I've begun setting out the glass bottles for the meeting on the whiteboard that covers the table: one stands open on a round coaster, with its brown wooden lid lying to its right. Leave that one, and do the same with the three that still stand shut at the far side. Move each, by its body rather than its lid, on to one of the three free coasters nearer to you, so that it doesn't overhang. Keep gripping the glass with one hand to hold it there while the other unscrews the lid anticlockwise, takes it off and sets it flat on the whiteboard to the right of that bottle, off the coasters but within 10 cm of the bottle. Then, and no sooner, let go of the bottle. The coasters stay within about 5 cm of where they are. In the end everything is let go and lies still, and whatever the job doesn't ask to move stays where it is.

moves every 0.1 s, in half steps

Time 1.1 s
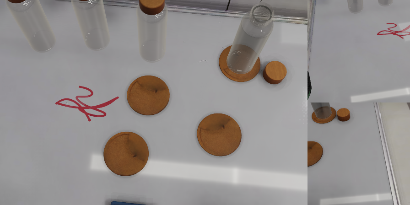C569 R571659258507555583599508486100 L419653270517557580597503477101

R487500513496490504482 L518510522498508496500
R475500529495482507482 L537520545495516492500
R473500531495482507490 L539520548497516492500
R468496539497480506500 L545520554499518490500
R460496544495476509500 L550520559499520488500
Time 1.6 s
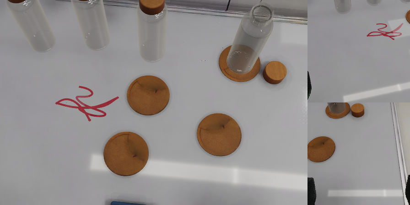C569 R566659262496559581599512497083 L424657278526559577595498469101

R453498551493472509500 L559524567497522488500
R445496556493472507500 L561524568499520488500
R442494560494474505500 L561522570501516488500
R440492564496474502500 L561524568501514490500
R454488547500480502500 L545514548501510494500
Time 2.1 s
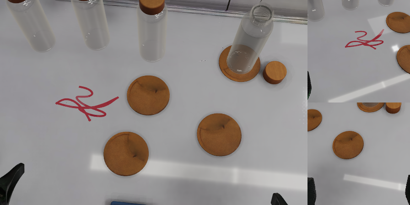C569 R554661272477564573597517515083 L436663290539559570590491457101

R450486547502484500500 L545514548503508494500
R445486552502484498500 L549518553503508494500
R436486563502484496500 L556524563503506494500
R457484548506490495500 L541516546504504496500
R453486549506490495500 L543514546504502496500
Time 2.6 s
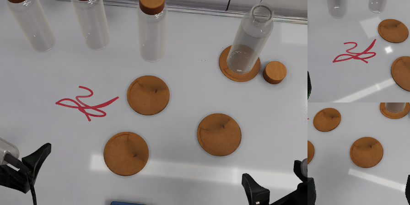C569 R544661280470567568595516526083 L445668300544558568587489452101

R445488552504490496500 L549520549504502498500
R431488559503486494500 L560526558504502498500
R448486545506490495500 L545512546506500495500
R448488545506490495500 L545506550510498495500
R443490550506490495500 L552508557510498497500
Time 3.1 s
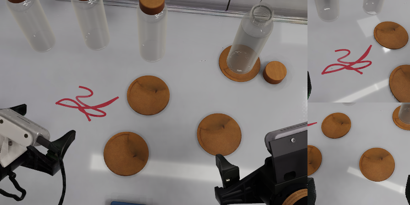C569 R533661288469569566594513531083 L455674308546559567586489451101

R429490559507488493500 L561510566512498497500
R446488545508490495500 L545506552510498497500
R446488545508492495500 L545506552512498495500
R440490548507492493500 L552510555512496495500
R427490557507490493500 L562516562514496495500
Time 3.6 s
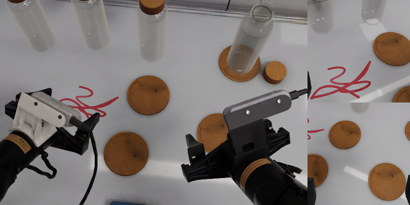C569 R522662298469570564593508537083 L464680318545556569587492451101

R446490543508492495500 L547506548512498495500
R468490525508494497500 L545506550514496495500
R487490511506496499500 L552512555514496495500
R493490509 L562516562516494494500
R493492509 L547508548512496495500
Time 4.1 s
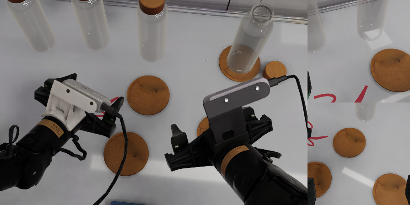C569 R517662301469570565592506539083 L474685328544551574587494452101

R493492507 L547508548514494495500
R493492507 L551512553516494494500
R495492507 L558516559518494494500
R495492507 L543510546514496497500
R495492507 L538506538514496497500
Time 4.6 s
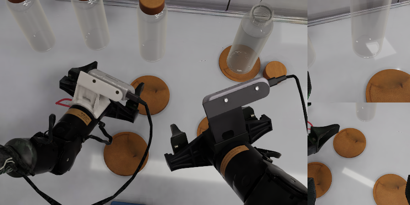C569 R517662301468570565592506539083 L483689337543546578589496454101

R495492507 L534504535512496497500
R495492507 L533504533512496497500
R495492507 L529502529512498497500
R497494506 L524500524510498497500
R498498504 L520498520510498497500
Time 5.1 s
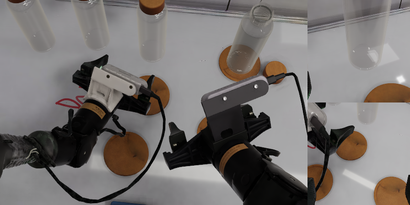C569 R516661302468569565592506540083 L488692342542542581589497455101

L518496516508498497500
L518496516508498497500
L518496516508498497500
L518496516508498497500
L513494513508498497500
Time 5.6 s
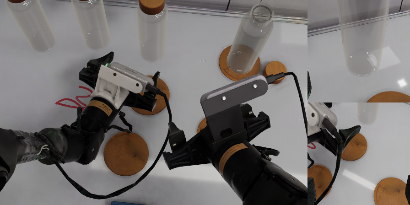C569 R516661302468569565592505540083 L491693345542540582590498456101

L509492509506498497500
L507492505
L505492506
L504492504
L504492504
L504492504
L504490504
L504492504
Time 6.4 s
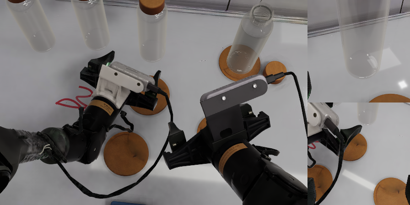C569 R516661302468568565591505540083 L491693345541539582590498456101

L504492504
L504494504
L504494504
L504494504
L504494504
L504494504
L502496502
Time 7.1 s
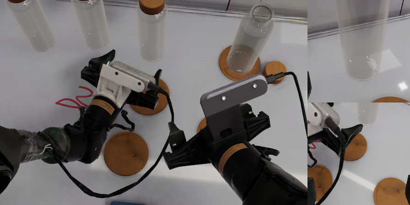C569 R516661302468568565591505540083 L492693346541538583590498456101

hold
hold
hold
hold
L512516521
L522534544
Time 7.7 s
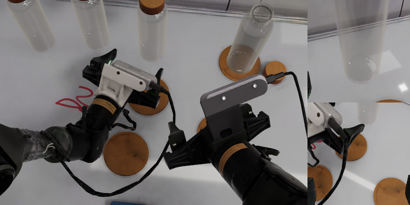C569 R516661302468568565591505540083 L493693347541537583590498456101

L518532540
L517526549
L519520552
L523518554
L515516535
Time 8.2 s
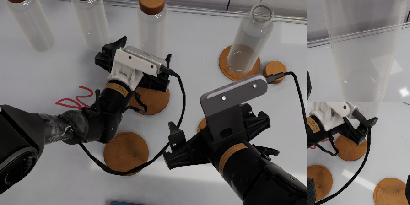C569 R516661302468568565591505540083 L498698358541535584591497458101

L513512527
L511510527
L511508527
L509506525
L506508522
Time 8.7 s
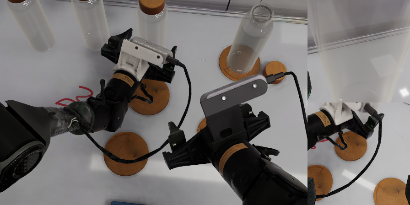C569 R516661302468568565591505540083 L501698363541536584590497457101

L504508520
L504508518
L504506518
L504506516
L499506510
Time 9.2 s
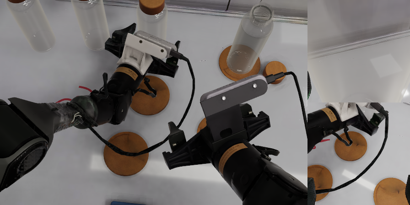C569 R516661302468568565591505540083 L502699366541536584590498456101

L497506506
L494506503
L494506503
L496506502
L496506502
L494506503
L494506503
L494506503
L496506502
L494506503
L496504502
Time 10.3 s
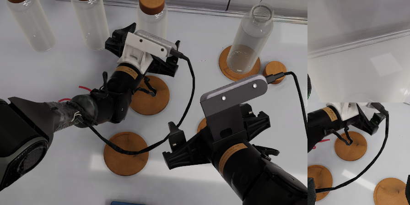C569 R516661302468568565591505540083 L502699366541537583590498456101

L496504502
L498502500
L498502500
hold
hold
L498502502
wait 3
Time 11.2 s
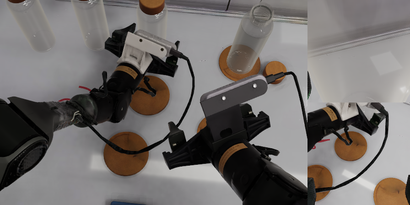C569 R516661302468568565591505540083 L502700367541538583590498456101

hold
L498500500500500500482
L498500500500500500482
L500500500500500500460
L500500500500500500461
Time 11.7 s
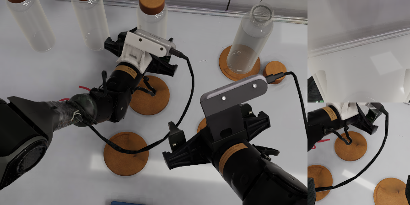C569 R516661302468568565591505540083 L502700367541538583590498457066

L500500500500500500475
L500500500500500500484
L500500500500500500484
L500500500500500500484
L502470504506500497490
L503440508510498495490
L503438510510498495490
L503422486510508495490
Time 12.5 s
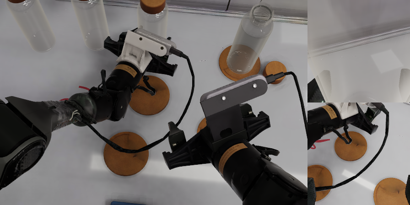C569 R516661302468568565591505540083 L502699366541539583590499456062

L502406464511516493490
L502418441511530493490
L505438431509538493490
R480498518498510500500 L507462425509544493490
R457496536496518498500 L505470425509546493490
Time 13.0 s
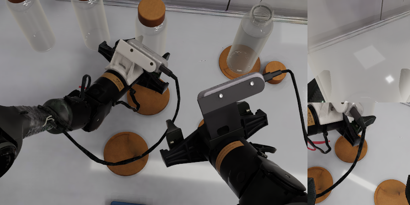C569 R514660304469568566592505539083 L502694353557540571578499438062

R443496552494526501500 L505470433509544491490
R443498556496532498500 L508466439509542491490
R456500546496530498500 L509462451509534489490
R461500548498532498500 L507470453509530489490
R459500552500536498500 L507478451507530489490
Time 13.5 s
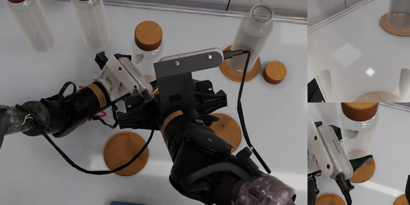C569 R501660315481570569598506521083 L501696342573541555561499420062

R470502541500530498500 L508478461507524489490
R476506547502534498500 L507492473505514489490
R483510550502536498500 L506502483505506489490
R490508539502530498500 L507502489505502489490
R502512536500530498500 L505500493503502492490
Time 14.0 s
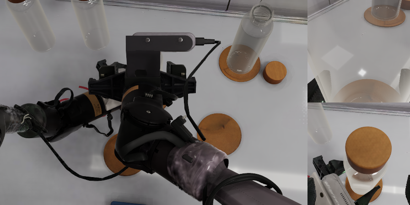C569 R494662326494568573600506502083 L501699338577540549554499416062

R507512533500528498500 L504496496503500494490
R509512535500528498500 L503500494
R515512527500524498500 L503502494
R518508522498522498500 L501502494
R522506520498520498500 L501500494
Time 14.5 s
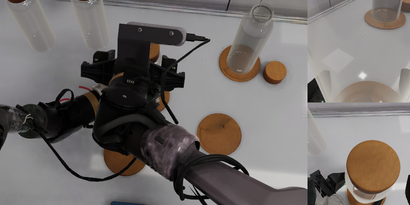C569 R493664331503568573599506490083 L501699338578538550554499416062

R522504520500520498500 L501500494
R520506516498520498500 L501500494
R519508514498520498500 L501500494
R519508514498520498500 L501500494
R521506510498516498500 L501500494
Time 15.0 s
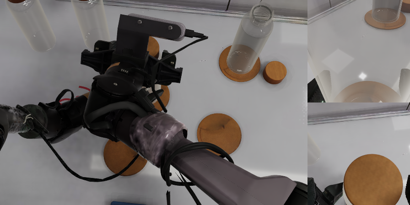C569 R494665335510568572598506481083 L501699338578538550555499416062

R519504506498512498500 L501500494
R518502500498510498500 L503500494
R516500498498508498500 L503500494
R516500496498508498500 L502500496
R516500496500506498500 L504502496
